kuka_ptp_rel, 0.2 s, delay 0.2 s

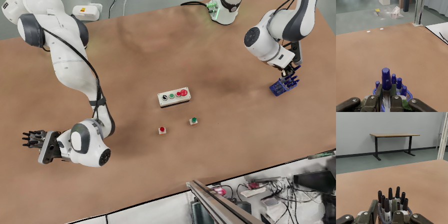R joints 36 64 -41 -67 -26 81 119, 620 -627 189, -41 -87 -27, -91 41 4, 25. L joints -23 8 11 -130 71 122 -131, 564 601 206, 30 77 -56, 93 -36 1, 15. Camera 827 -93 951, -26 7 -96, 24 97 0

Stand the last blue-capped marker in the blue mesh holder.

R: GRIP(25.1)
L: PTP_REL {A1 0.04, A2 3.51, A3 -0.04, A4 0.51, A5 1.24, A6 0.53, A7 -3.34}
L: GRIP(0.2)
